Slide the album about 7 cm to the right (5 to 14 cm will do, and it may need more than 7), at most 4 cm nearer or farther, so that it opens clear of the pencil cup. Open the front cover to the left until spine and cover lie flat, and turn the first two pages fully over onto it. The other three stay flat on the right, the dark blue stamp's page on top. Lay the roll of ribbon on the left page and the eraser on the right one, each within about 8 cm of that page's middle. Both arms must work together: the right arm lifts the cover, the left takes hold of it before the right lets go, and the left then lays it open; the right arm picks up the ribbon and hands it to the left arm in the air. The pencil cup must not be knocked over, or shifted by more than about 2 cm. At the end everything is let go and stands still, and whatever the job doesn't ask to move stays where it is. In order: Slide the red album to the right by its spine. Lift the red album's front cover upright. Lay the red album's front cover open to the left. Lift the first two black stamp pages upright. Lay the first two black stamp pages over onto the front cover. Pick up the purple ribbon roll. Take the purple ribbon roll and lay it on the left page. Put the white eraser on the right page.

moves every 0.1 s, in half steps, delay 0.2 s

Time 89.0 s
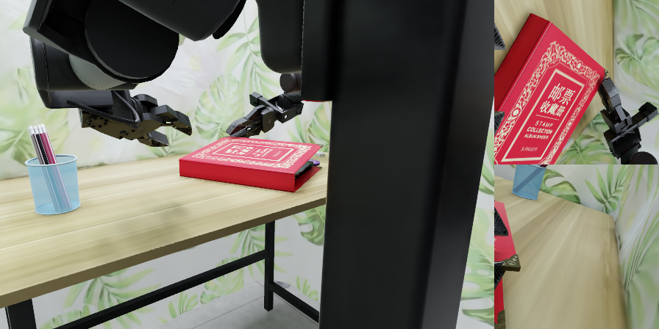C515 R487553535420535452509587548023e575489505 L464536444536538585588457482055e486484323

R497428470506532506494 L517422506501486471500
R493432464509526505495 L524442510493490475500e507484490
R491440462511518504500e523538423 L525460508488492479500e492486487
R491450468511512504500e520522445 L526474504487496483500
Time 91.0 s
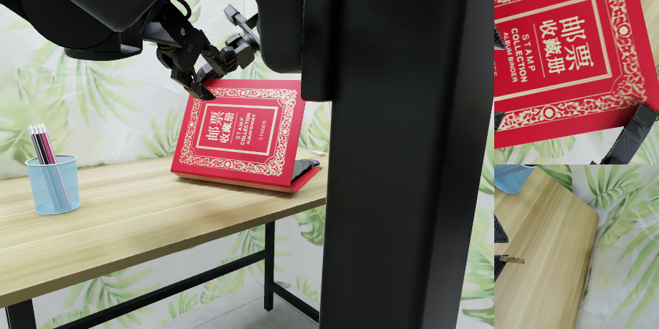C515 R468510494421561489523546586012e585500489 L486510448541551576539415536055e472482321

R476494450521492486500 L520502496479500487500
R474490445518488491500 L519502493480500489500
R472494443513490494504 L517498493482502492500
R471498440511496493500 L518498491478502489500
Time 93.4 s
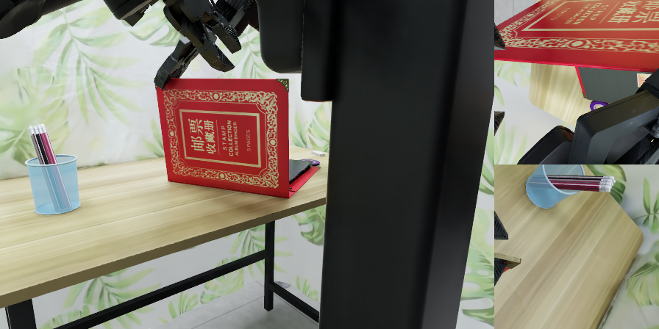C515 R452510461436577499517515597017e554485506 L495497441559568544523434572055e440481334

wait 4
R500500500500500500495 L501516503
R500500500500500500495 L504532508
R500500500500500500495 L511540506
R500500500500500500506e501478517 L511540506
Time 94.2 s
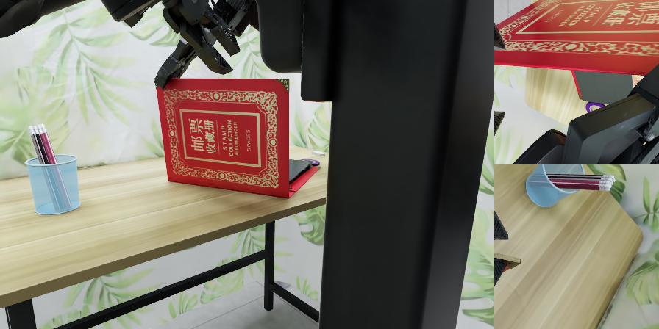C515 R452510461436577500517515597017e555484506 L494499442558568544524434571055e440481334

Re500474521 L509536505499500497495
L508532507498500499495
L507520504498500499492
L506510502499500497492
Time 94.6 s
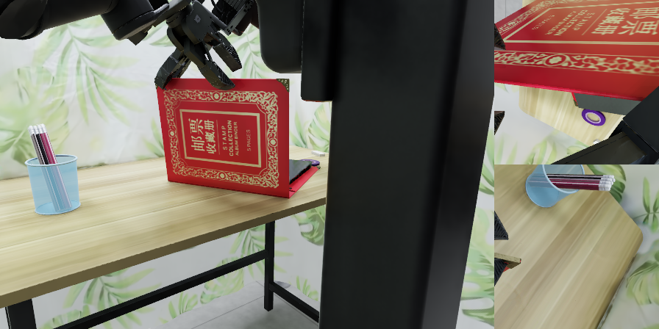C515 R452510461436577500517515597017e555482508 L495507444558569544524434572053e441481334

Re500482513 L502504501501500498492
Re500482513 L502502501501500498492
L502500501501500498492
L502500501500500500492
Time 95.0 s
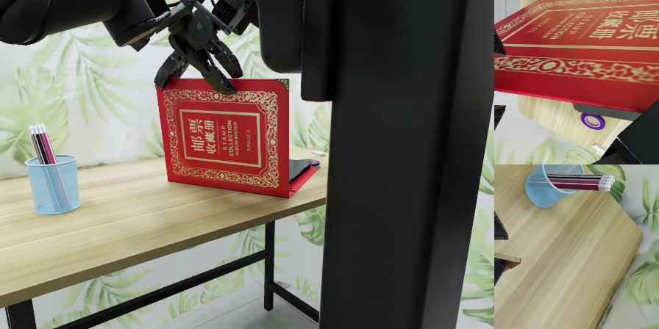C515 R452510461436577500517515597017e555481509 L496509444558569543524435572043e441482335

L502500501500500500492
L503498499501500498492
L502498501501500498492
L502500501498500499492
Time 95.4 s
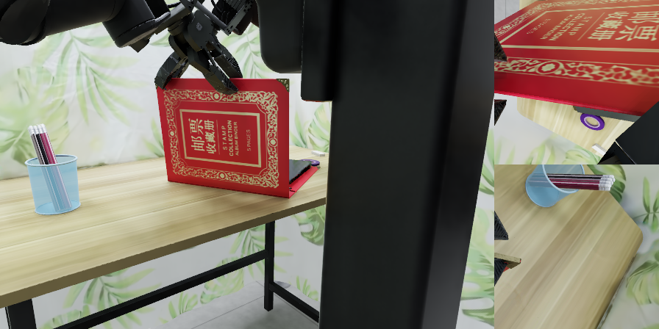C515 R452510461436577500517515597017e555480510 L496509444558568543524434572034e441482335

L500500500500500500492
L502498501500500500492
L501500498500500500492
L500500500500500500492
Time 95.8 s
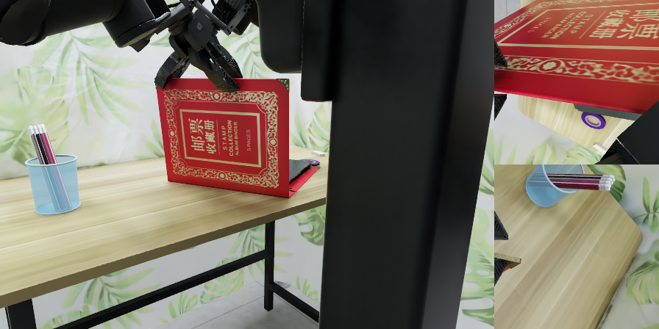C515 R452510461436577500517515597017e555480510 L496509444559568543523434572024e441482335

L500500500500500500492
L500500500500500500492
L500500500500500500495
L500500500500500500495
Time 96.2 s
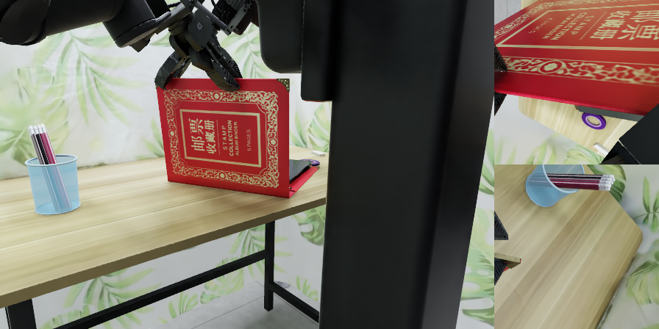C515 R452510461436577500517515597017e555480510 L496509444559568543523434572018e441482335

L500500500500500500506
hold
R500500500500500500526
R500500500500500500526
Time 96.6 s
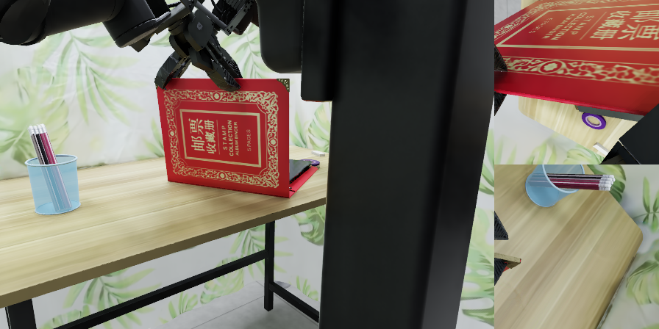C515 R452510461436577500517515597017e555480510 L496509444559568543523434572018e441482335

R498500499500500500519
R498498499500500500507
hold
hold
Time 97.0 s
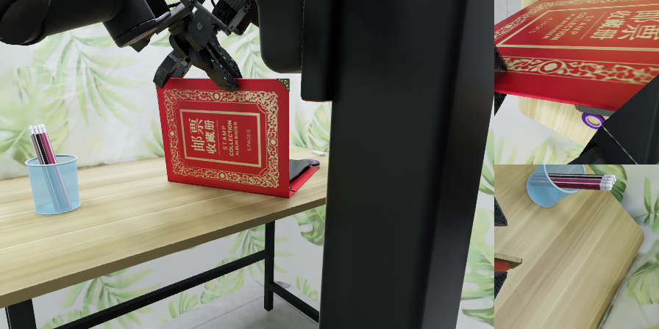C515 R453511461436577500517515597040e555480510 L496509444559568543523434572018e441482335

hold
hold
R500470500 L489504475499500504500
R501442498 L478506451498500506500
R498440506497500501500 L470514436498500508514
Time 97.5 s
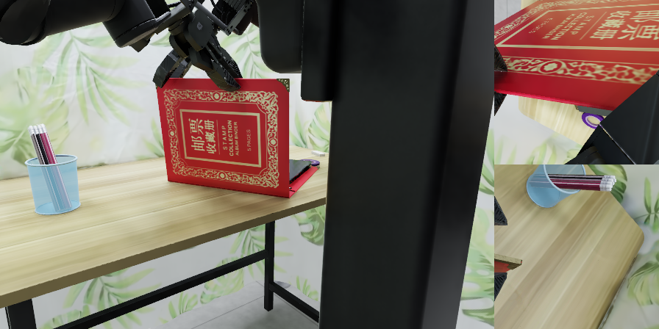C515 R453510461437577499517515597041e554479510 L496509443558569543524434572018e442481333

R500454513495500503500e503452528 L469520433497500510500
R503472518e512452529 L475520448496498507500
R510502541494502498495 L476524450497498503492e560482463
R514526553485500495495 L474530445499502504492
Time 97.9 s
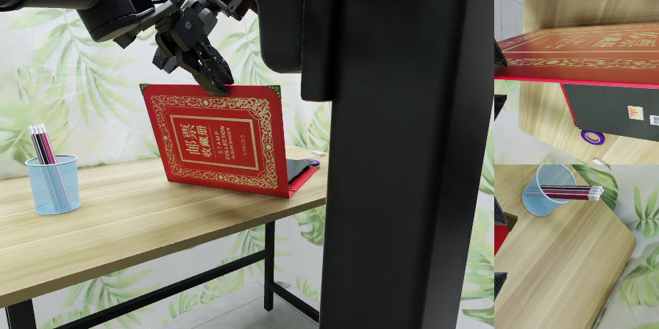C515 R453500462436577497517518597041e554473514 L491511432555572543528436572028e450473322

R516534568485504495492 L473532447499502504492
R519536565484504497492 L474534450500502500492
R519538565484502497494 L474538450499504496492
R519540571485504495500 L474542450499506496492
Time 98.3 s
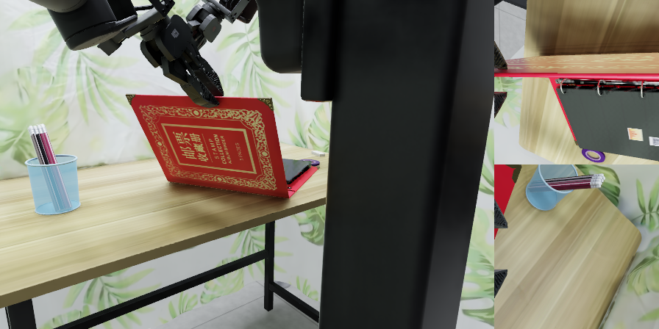C515 R455504471438578489517527595035e563469517 L486517422554573542531436571021e460469316

R512526546492504498500 L483526469501502498493
R515526545492504498500 L486530472499502497500
R518534548486500498500 L484540465
R522544570484504497500 L479548460499504497500
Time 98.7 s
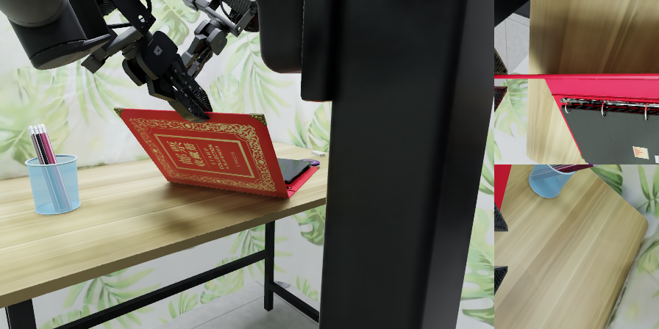C515 R458510481439577483518535592031e572469518 L482523414558571541531435569011e463468315

R515528545490504497500 L486528477e494500500
R518530542492504498500 L488532479499502497505
R521536547488500498500 L486544470495502496505
R527546566485504495500 L484554465493500496500
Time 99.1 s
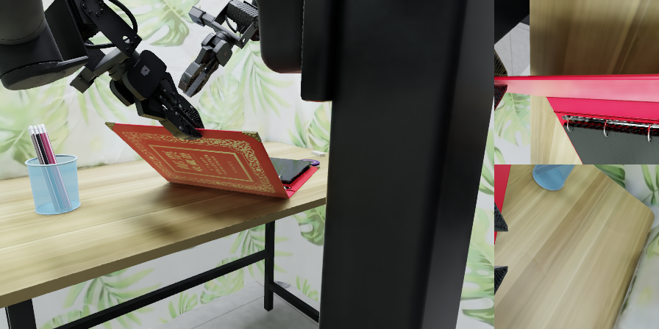C515 R461516491439576476519543588031e577468518 L479531408560570539532435569010e463468315

R516528541490504497500 L492532480
R519530538492502498500 L492530485499500497505
R524538541487500500500 L492542480497500497505e484504505
R533548561486504498500e513512492 L489554475e479502508
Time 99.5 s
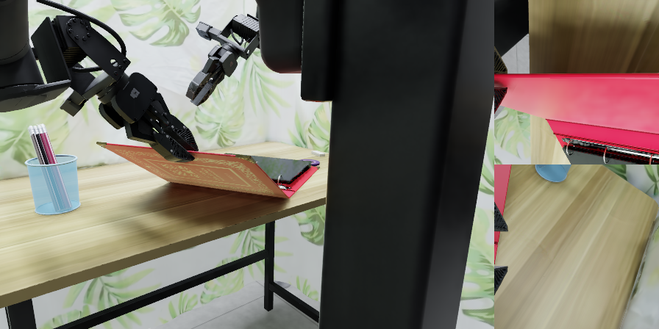C515 R464522499440574470520550584031e581468517 L477539403561570536531436571014e462470316

R523532539490504497500e506512494 L493532483
R521530534490504497500 L495526488496498501511
R526536536488502498500 L495534488495496503510
R534548551486504498500 L496542486494492504508
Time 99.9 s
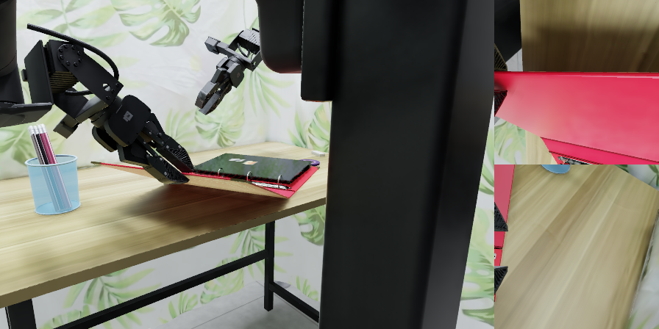C515 R469529508440572465521556580031e582469517 L475547399562570535530438572020e460471317

R526534531492504498500 L498524493497496501500e501494496
R528534532493504496500 L501518496497496501500e491488495
R532540538488502498500 L499526491495496503500
R540550551489504496500 L504530489495496503500
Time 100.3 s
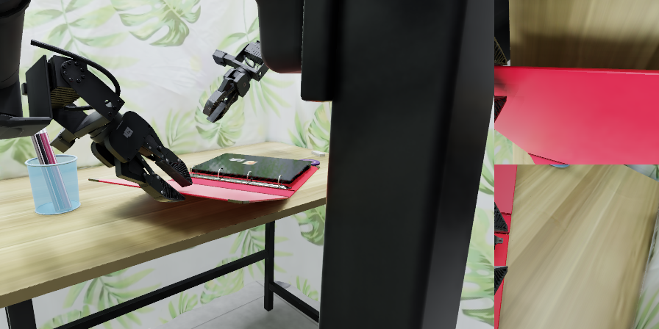C515 R474536515440570460523562575031e583469516 L473554398558573536529440575029e462472317

R524530529494504498500 L502518494
R522528528494504500500 L501514498500496500500e497494497
R533536536489504501500 L499518496499496502500e494492498
R543550548490506497500 L501522490495498503500
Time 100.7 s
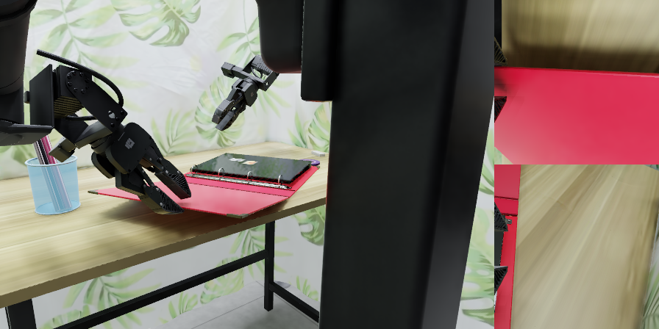C515 R479542522440567457525567570031e582469516 L473559396556575535528443577029e463472317

R522530528494502498500 L504514493
R523530526494502498500 L501506490
R531534535492504499500 L495502484
R542546545490506497500 L492502480
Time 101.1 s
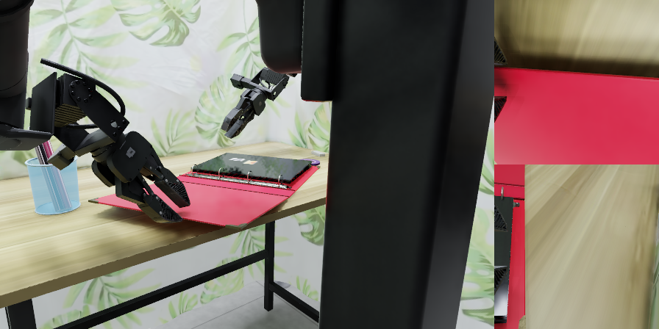C515 R486550529439565454526571565031e581470516 L473562395554577535528445579029e462471317

R526530529494502498500e478512497 L494502486e492484493
R507512511 L493490481499496502500e500470485
R497500497 L492476472501496504500
L495468477503496505500
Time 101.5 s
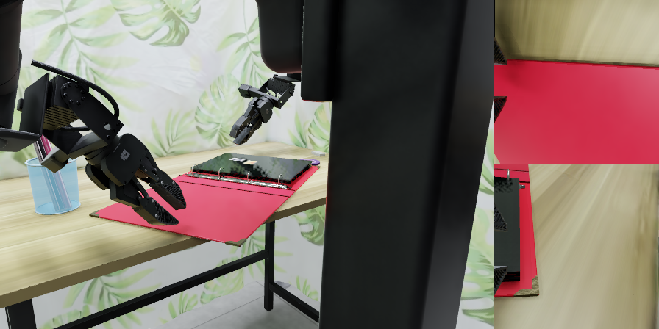C515 R492556536439563452528574561031e577471516 L471562393554576536527444578029e462469316

L496468486503496505500
L499472491e513466485
L500476494501498504500e506466487
L500482494
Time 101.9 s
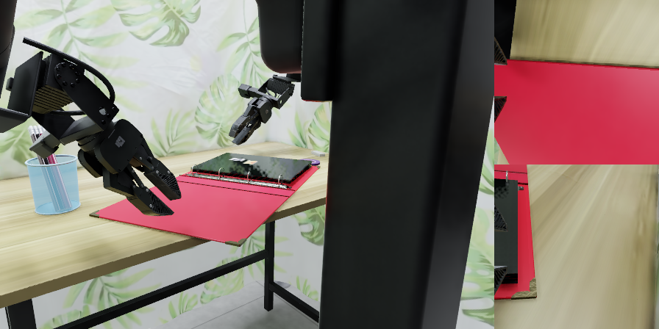C515 R491556536439563452528574561031e576472516 L470556390550577539527443578029e467464313

L502486492
L500488494501498503500
L500488494
L502488494e504480493
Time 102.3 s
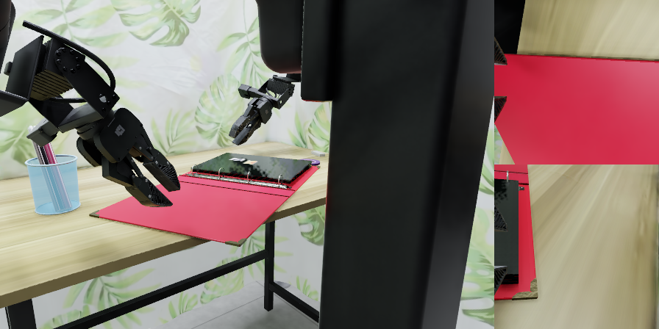C515 R491556535439563452528574561031e576472516 L470553390549578540527443578029e467460311

L501488496499500502500e500478494
L501492496
L501496496
hold
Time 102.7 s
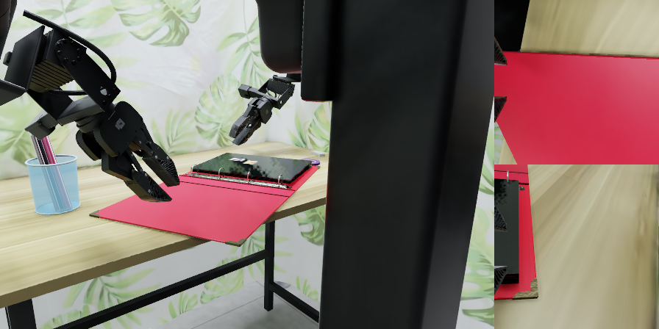C515 R491556535439563452528574561031e577472516 L470550389547578541527443578029e469457310

hold
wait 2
R499504502 L514488521502498501523
R499508502 L526478548504496501523
R497512501 L537472560504498499518
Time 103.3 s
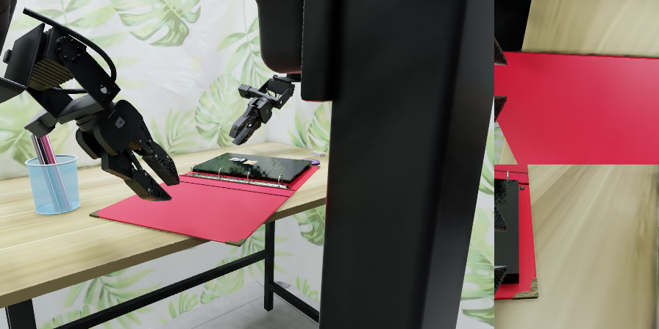C515 R492556536439563452528574561031e576472516 L470550390546579541527444578032e469457310

R496508499 L528482538503500499507
R498510499 L526480538503500499505
R498512499 L528476551504498501500
R496514499 L535470562
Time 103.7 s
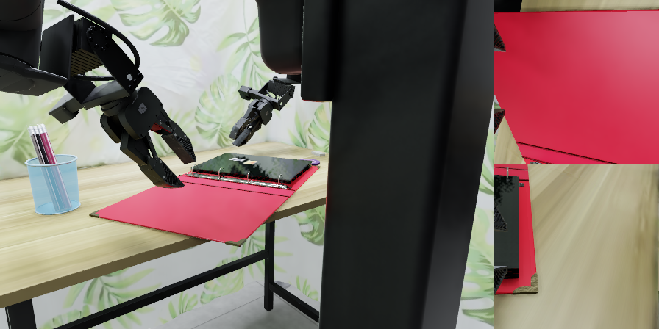C515 R492557536439563452528574561031e576472516 L475545399545578543526442577052e470457310

R497510497 L524480541504498499500
R499508497 L524478541
R498508499 L525474552504498501500
R498510499 L532466563506500500500
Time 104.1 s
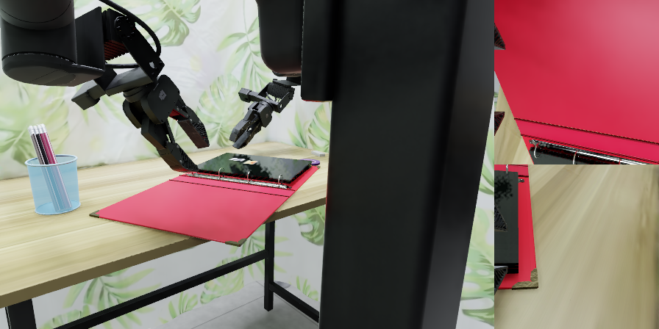C515 R492559536439563452528574561031e575473516 L480541407545577545525441576055e470458310

R496508499 L523478541
R498508499 L523476541
R498508499 L523470552503502499500
R498508499 L530460562507504498500
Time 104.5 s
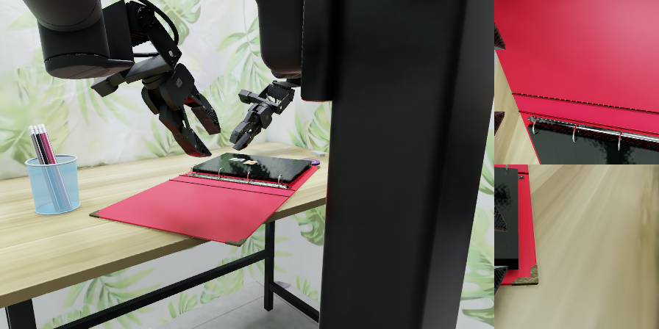C515 R492561536439563452528574561031e574473515 L485536418544577547525440576055e468463312

R497506497 L519474540
R497506497 L519470538505504497500
R498506499 L521462547504506495500
R498508499 L526452557504508495500
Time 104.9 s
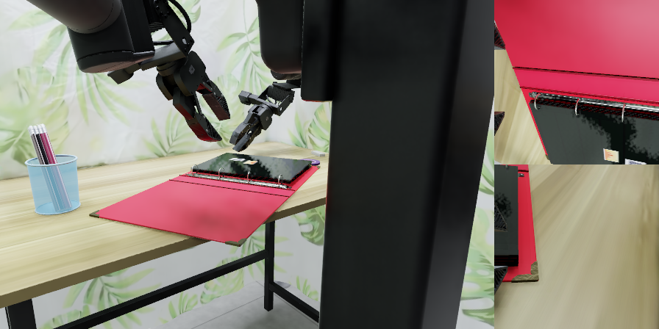C515 R492562536439563452528574561031e573474515 L489530427545575548525438574055e463469315

R498506499 L515470538503504499500e478542531
R497506497 L519464533504506495500e481540532
R498508499 L523452539504510489500
R499510497 L522448543505512491500
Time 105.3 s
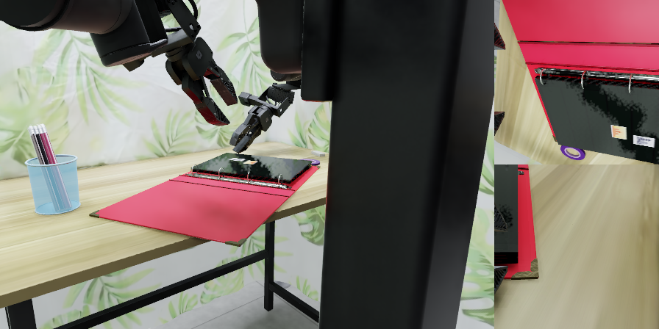C515 R492563536439563452528574561031e572474515 L493523435549573547525436573055e455476322

R499508497 L514466530504506495500
R497506497 L516470522503506497500
R498506499 L518470516503506497500
R498508499 L516470516503506497500e489524528
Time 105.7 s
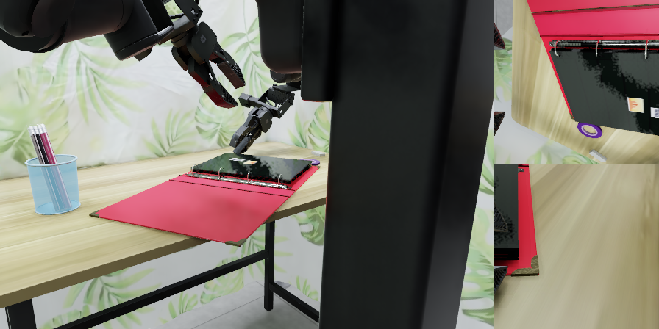C515 R492564536439563452528574561031e572475515 L497515441556569546525433570055e449482329

R499508497 L513478513
R501508498 L510480514503504499500
R501510498 L510484509
R501510498 L506488508
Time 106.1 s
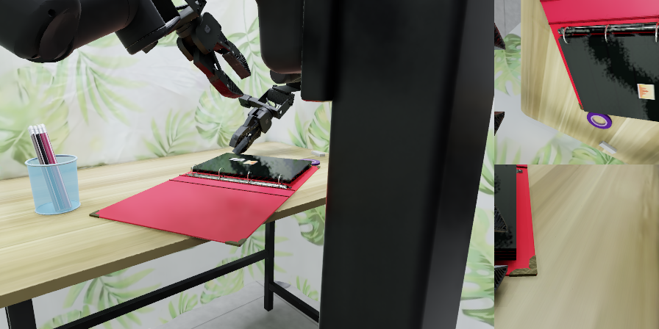C515 R491564537438562452528575560030e571475515 L500510444559568544526432569055e447487335

R501510498 L506490506501502498500e479496512
R501510496 L507490504e475494511
R503512497 L503492503
R503512497 L507490504500502500500
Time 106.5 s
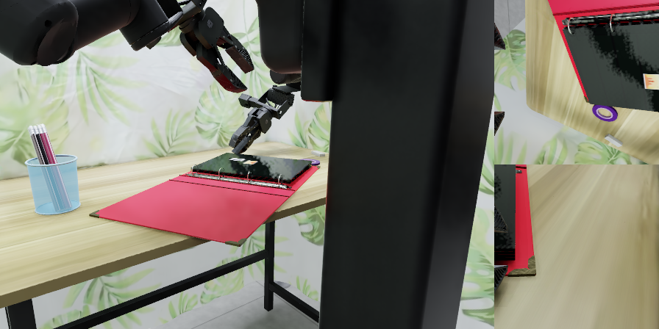C515 R491564537438562452528575560030e571475515 L502507445561566544526431568055e445488338

R503512497 L503494503
R503512497 L501496503
R503512497 Le489494501
R503512497 Le489494501
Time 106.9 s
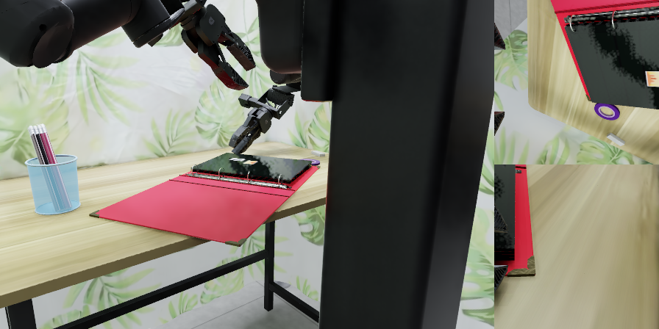C515 R491564537438562452527575560029e571475515 L502506446561567543527432568055e443488340

R503512497
R503512497
R503512497
R503512497
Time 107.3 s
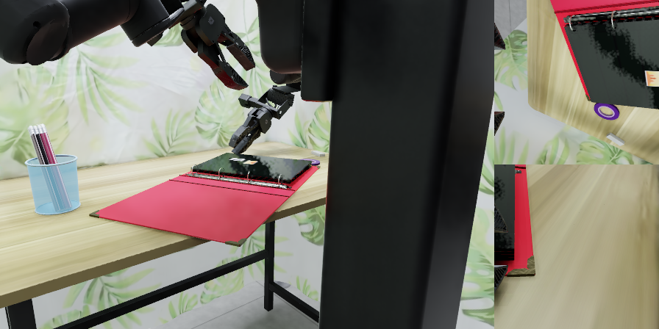C515 R491564537437562452527575560029e571475515 L502506446561567543527432568055e442488340

R503512497
R503512497
R503512497
R503512497
R503512497
R505512497
R504500495
R504488495
R503490490
R496494492
R494500487
R494500487
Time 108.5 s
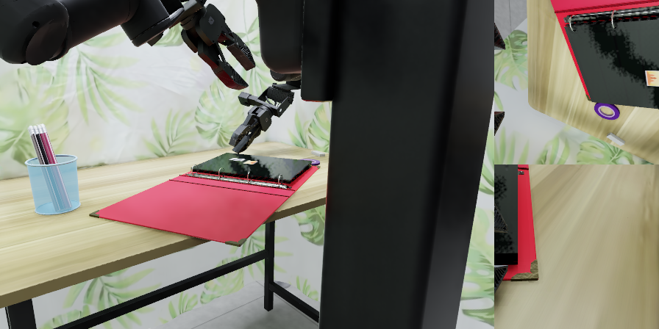C515 R491563536439563452528574561030e573474515 L502506446561567543527432568055e442488340

R495500490
R497498495
hold
hold
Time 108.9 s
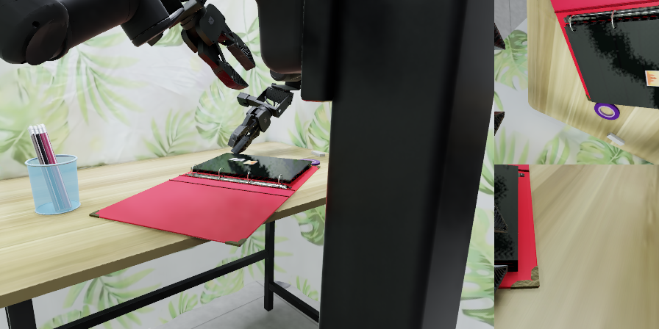C515 R490563534439563452528574561030e574475515 L502506446561567543527432568055e442488340

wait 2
R498502493
R494504487
R494502486
R495500488
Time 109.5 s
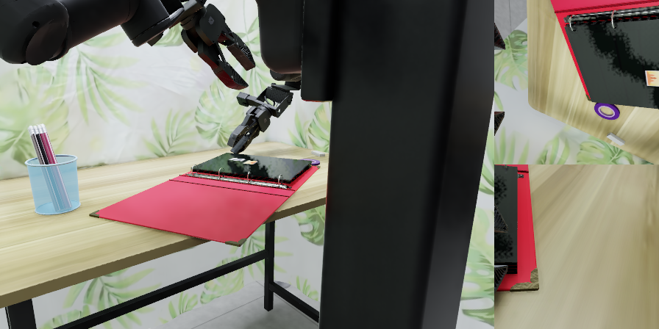C515 R490563533439563452528574561030e574475515 L502506446561567543527432568055e442488340

R495500488
R495500488
R497494491
R498488493
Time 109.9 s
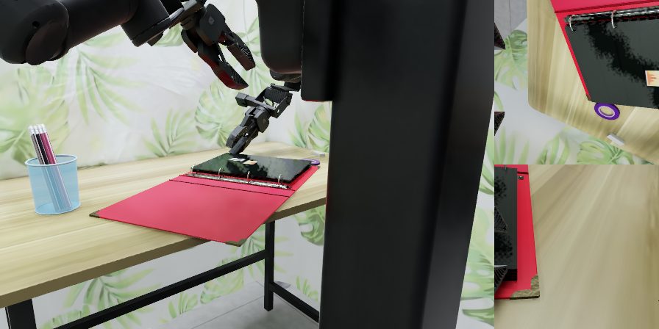C515 R489563531439563452528574561030e575475514 L502506446561567543527432568055e442488340

R499478496
R497470495
R496460494
R494454492
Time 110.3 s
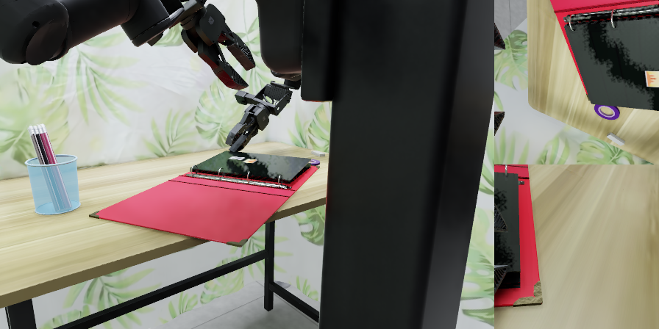C515 R489560530439563452529574561030e577475514 L502506446561567543527432568055e442488340

R490444486
R487438481
R485436474
R485438470
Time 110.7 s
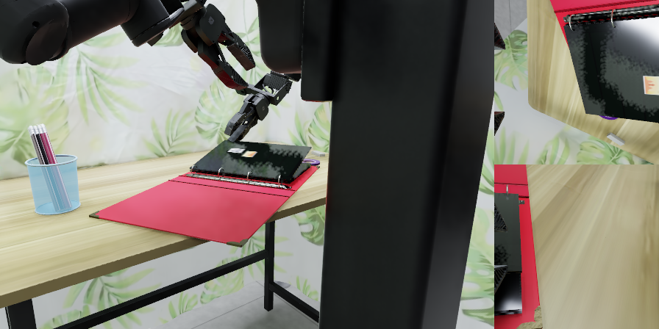C515 R488551527439563452529574561030e581472515 L502506446561567543527432568055e442488340

R490464480
R496488492e504508495
hold
R497500497
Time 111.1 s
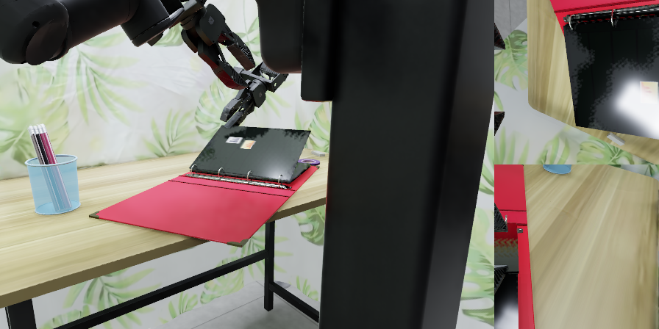C515 R486541523439563452528574561030e584471516 L502506446561567543527432568055e442488340

R497498497
R497500497
R497500497
hold
hold
